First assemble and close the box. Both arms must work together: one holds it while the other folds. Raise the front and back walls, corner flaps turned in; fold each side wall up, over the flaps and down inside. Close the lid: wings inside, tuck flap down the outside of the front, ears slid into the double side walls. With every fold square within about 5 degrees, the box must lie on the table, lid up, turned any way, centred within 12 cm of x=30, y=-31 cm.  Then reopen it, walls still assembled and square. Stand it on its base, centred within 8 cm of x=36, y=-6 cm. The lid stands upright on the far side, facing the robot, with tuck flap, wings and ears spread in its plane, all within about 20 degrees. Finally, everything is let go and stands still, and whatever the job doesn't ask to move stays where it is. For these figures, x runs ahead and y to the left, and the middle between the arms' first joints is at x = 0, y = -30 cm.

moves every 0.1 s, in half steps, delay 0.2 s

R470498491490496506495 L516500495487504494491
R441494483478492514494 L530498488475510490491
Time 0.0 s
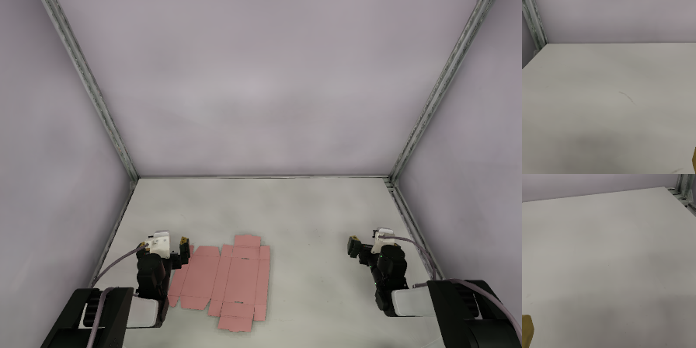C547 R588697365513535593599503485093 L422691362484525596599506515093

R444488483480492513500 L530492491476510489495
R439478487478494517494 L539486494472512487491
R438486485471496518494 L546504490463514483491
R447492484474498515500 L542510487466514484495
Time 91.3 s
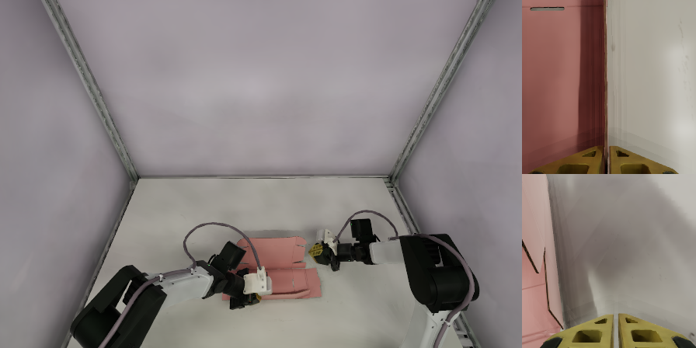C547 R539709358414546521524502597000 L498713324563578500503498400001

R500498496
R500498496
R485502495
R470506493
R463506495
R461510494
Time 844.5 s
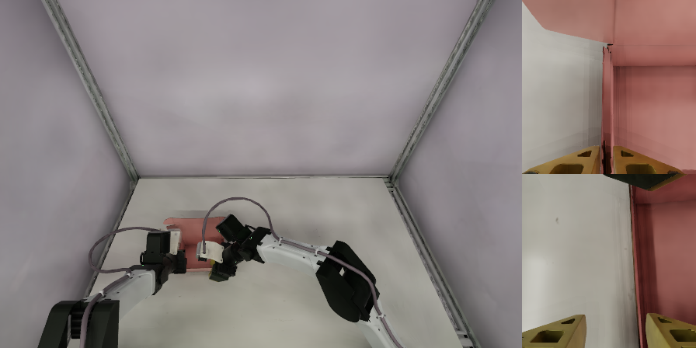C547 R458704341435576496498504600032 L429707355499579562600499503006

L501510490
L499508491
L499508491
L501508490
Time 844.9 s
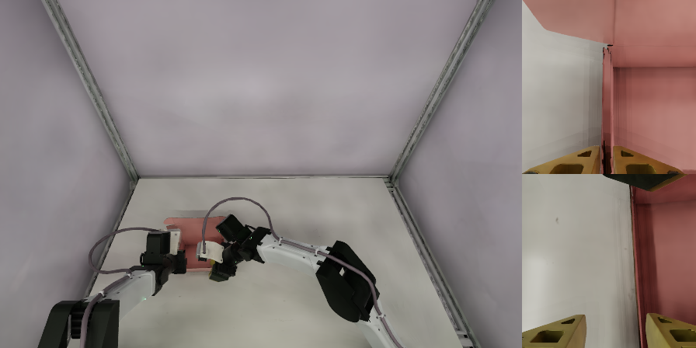C547 R458704341435576496498504600032 L429707355499578562600499503006

L500506493
L500504496
L500504496494500499521
L500504496494500499521
L500504496496500500513
L502502496
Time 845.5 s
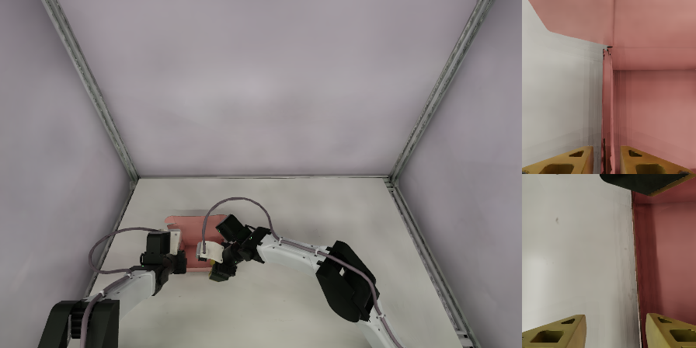C547 R458704341435576496498504600032 L429708355499578562600499503019

hold
hold
hold
hold
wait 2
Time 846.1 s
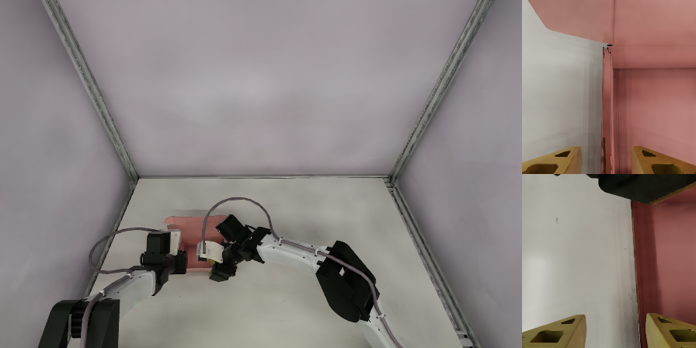C547 R458704341435576496498504600032 L429708355499579561600499503025

hold
L500496504
L500496504
L500494507
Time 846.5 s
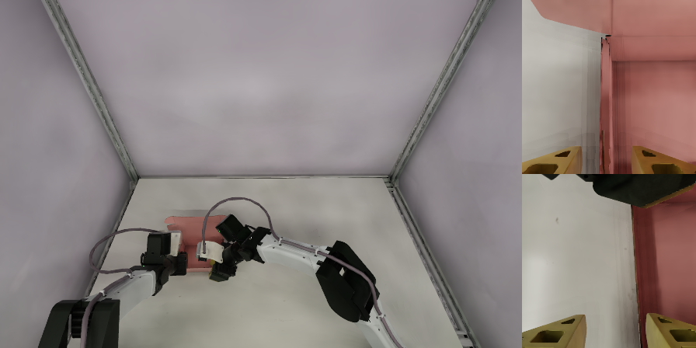C547 R458704341435576496498504600032 L429709354499580560600499503025

L500494507
L500494507
L500494507
L500494507
L500494507
L500492507
L500492507
L499494506
L499496503
hold
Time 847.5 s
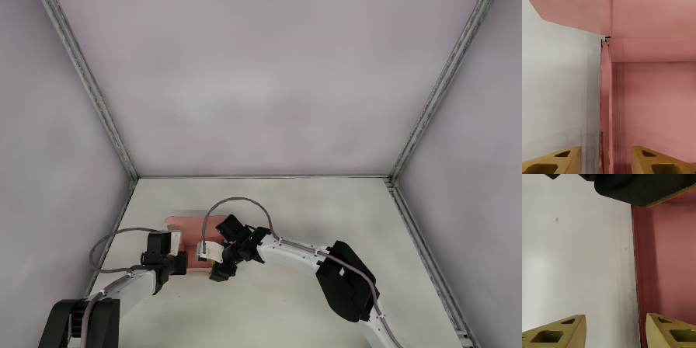C547 R458704341435576496498504600032 L429708354499580560600499503025

L499496503
hold
hold
L499498503
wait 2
R502494506 L499488503
R501490513 L499478506
R499492520 L500472512500500500495
R495494525500498500500 L500470514500500500495
R490508518499498498495 L499480513500500500494
R490518514497498499495 L500492507499500498494
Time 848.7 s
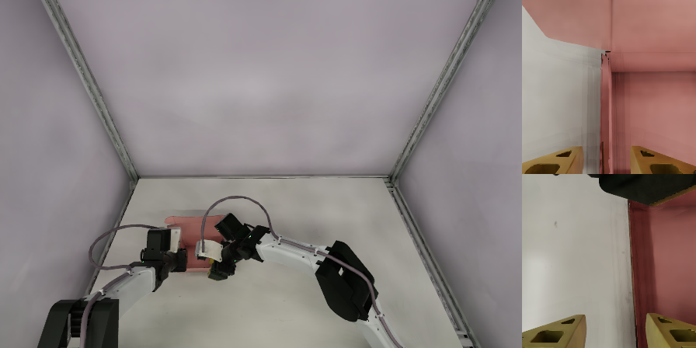C547 R457704342435576496498504600032 L429706356499580560600499503023

R491524508497498499495 L499502503497500499494
R490520506497498499494 L497506499497498499494
R487512506500498500494 L497506499497498499494
R486504504 L497504499497498499495
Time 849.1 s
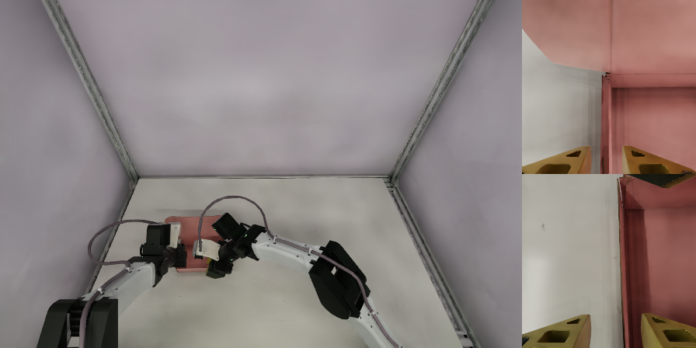C547 R455707344436576495498504600025 L429703358499579561600499503015

R487504501 L498504501498500501495
R491504504 L499502498498500501495
R492504505501500502495 L499502498500500500495
R492504505
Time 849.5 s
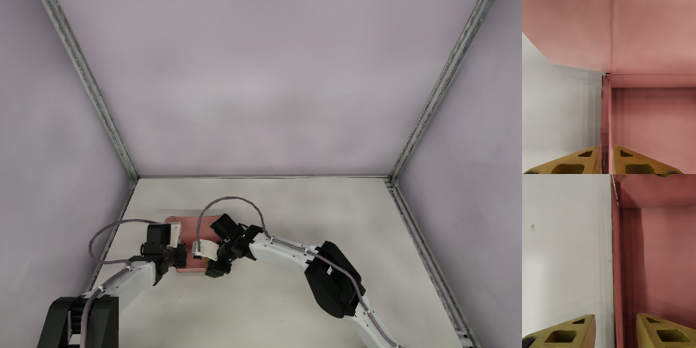C547 R454709345436576495498504600021 L429704358499580561600499503002

R493500504501498502494
R493496504502498503494
R495494503502498503495 L499502498500500500507
R497494502501500502495
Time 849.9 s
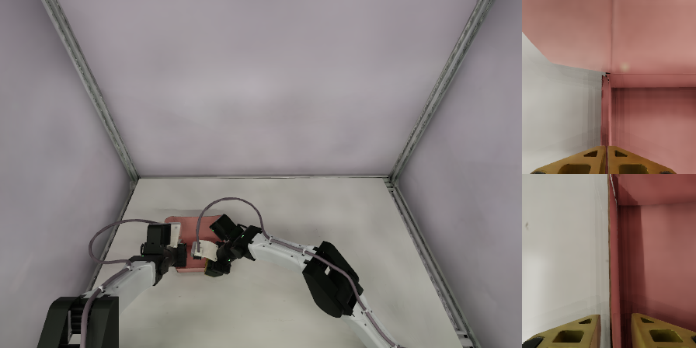C547 R453711345436577495498505600014 L429704358499580560600499503000

R496494500501500502495
R495494503501500502495
R497494502
R497494502
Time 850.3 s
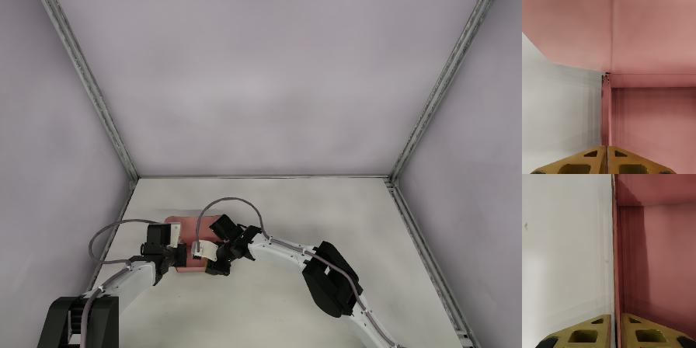C547 R453711345436577495498505600002 L429704358499580560600499503000

R497494502
R497494502
R497494502
R497494502
R497494502
R497494502
R497494502
R497496502
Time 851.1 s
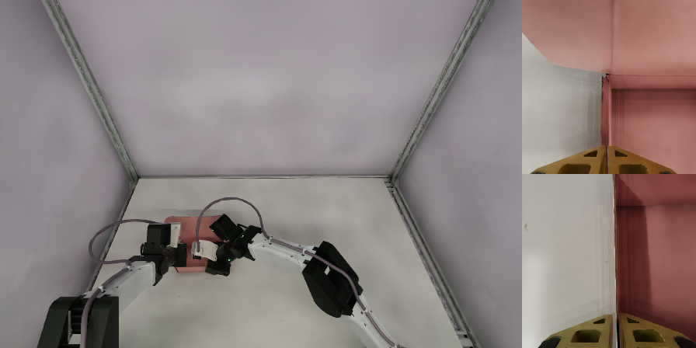C547 R453711345436577495498505600001 L429704358499580560600499503000

hold
hold
hold
hold
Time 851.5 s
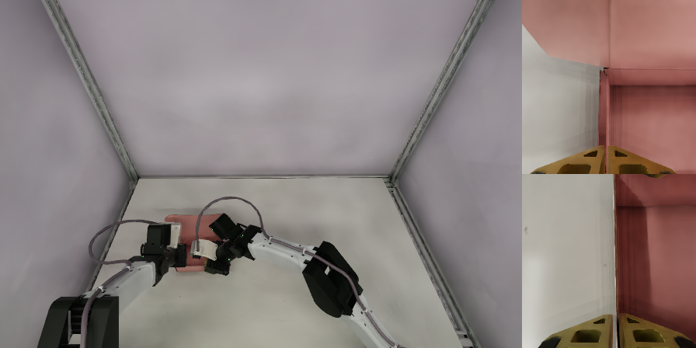C547 R453710346435576496498504600001 L429704358499580560600499503000

hold
L497504502
L495510503
L497514502
L498516501
L497514499
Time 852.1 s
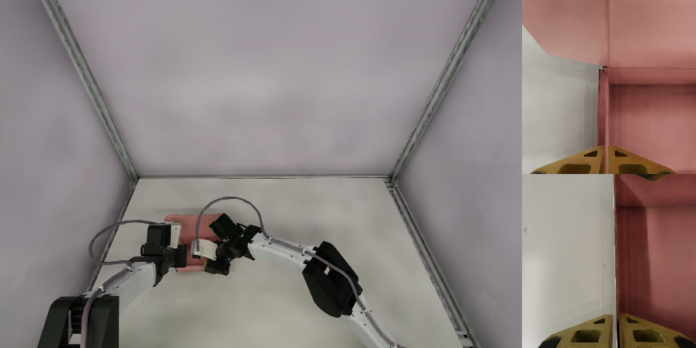C547 R453710346435576496498504600001 L429705358499580560600499503000

L498512497
L498510497
L498510497
R499496498 L494508499
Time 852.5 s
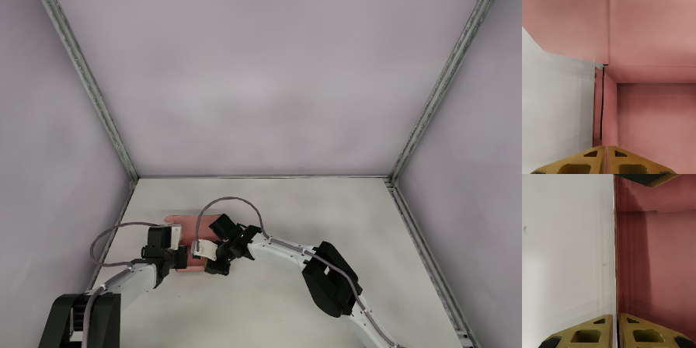C547 R453710346436576495498504600001 L429706358499579561600499503000

R499496498 L492508498
R499496498 L489508498
R500496500 L489508498
R500496500 L491508497
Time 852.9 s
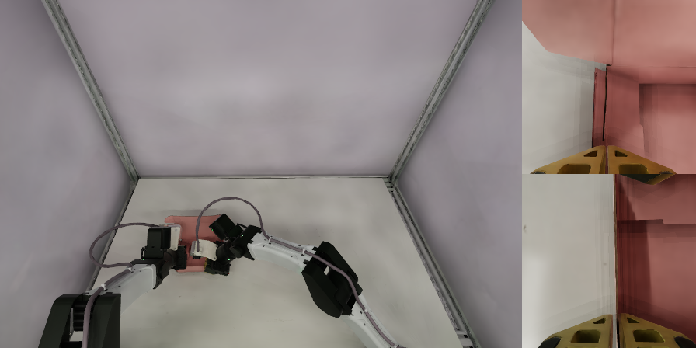C547 R453711346436576495498504600001 L428706358499579561600499504000

R500496500 L492506498
R500496500 L496506498
R499496498 L499506498
R500496500 L502506499
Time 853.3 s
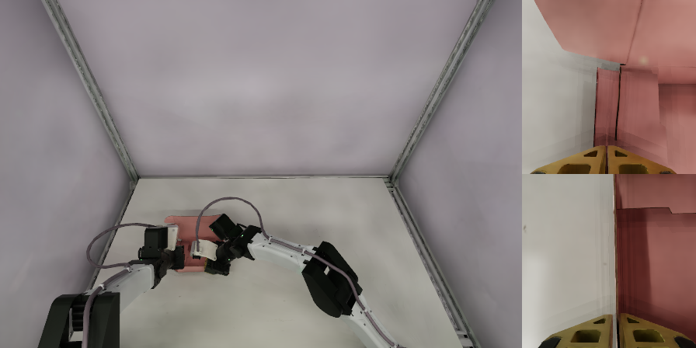C547 R453711346436576495498504600001 L426707358498579561600499505000

R500496500 L502506499
R500496500 L502506499
R500496500 L502506499
R500496500 L502506499
L502504499
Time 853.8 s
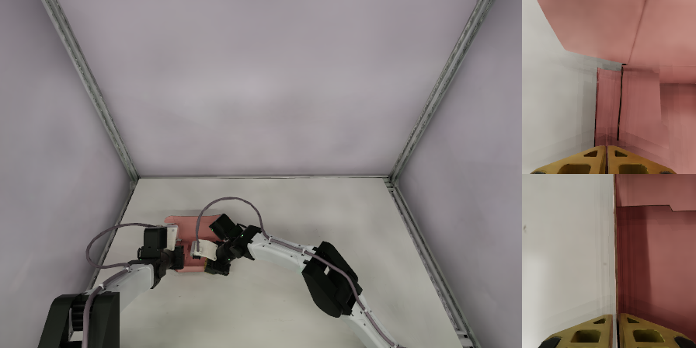C547 R453711346436576495498504600001 L426707358498579561600499504000

hold
R500496500
R499496498
hold
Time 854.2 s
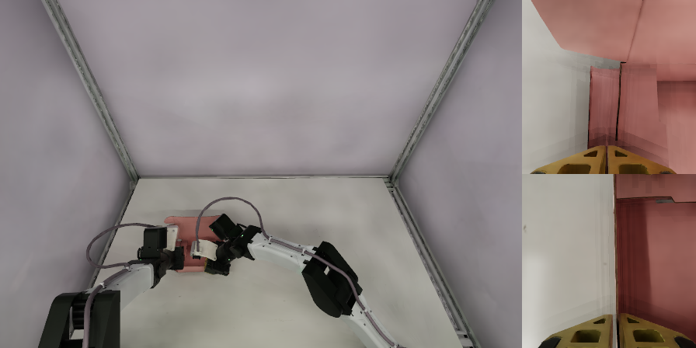C547 R453711346436576495498504600001 L426707357499579561600499503000

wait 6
L500488500
L500478500
L499476503498500501526
L502474506500500500526
L501474509501500502540
L499478510503500501527
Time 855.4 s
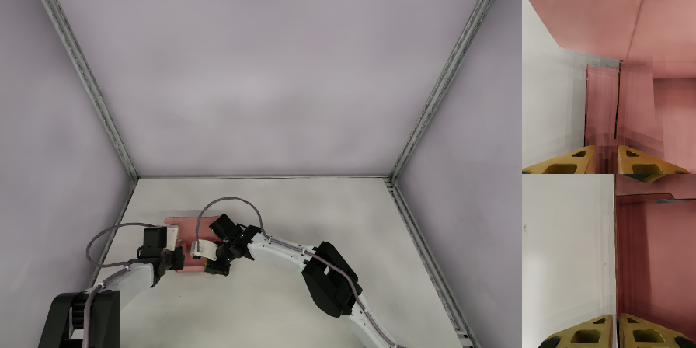C547 R453711346436576495498504600001 L426707357499580559600499503018

L500484512503500501515
L500490512
L500494512
L500498512
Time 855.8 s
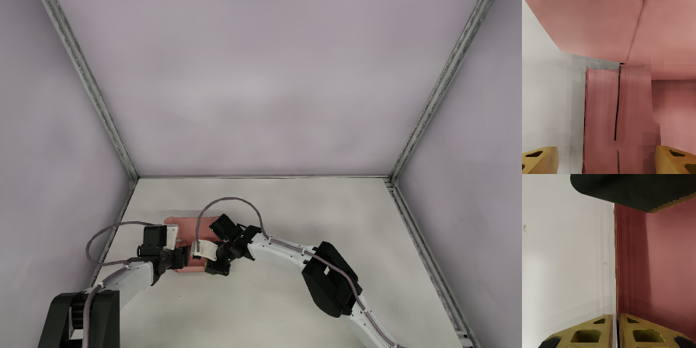C547 R453711345436576495498504600001 L426707357499581559600499503052

L499500510
L500500507506500501500
L500500504507500500500
L500504500506500501500
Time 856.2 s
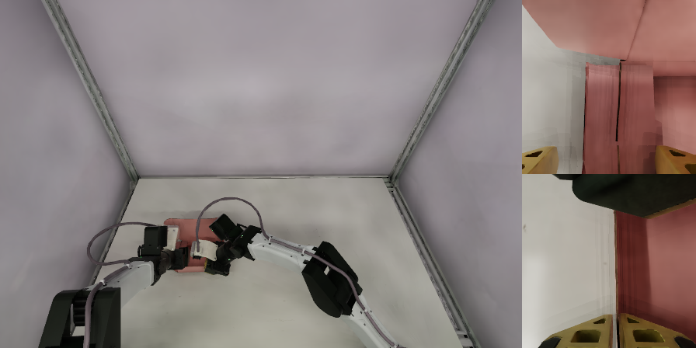C547 R453711346436576495498504600001 L426708357499582558600499503052

L499504498
hold
L500496504
L500496504
